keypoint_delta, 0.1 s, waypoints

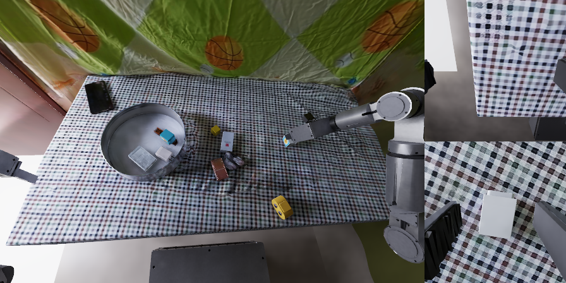R 344 517 313, -12 94 32, 94 0 34, 55. L -492 476 119, -1 100 -2, 100 1 7, 96. Camera 580, 7 88 47, 100 -7 0

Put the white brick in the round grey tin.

R497514500508500508503499495
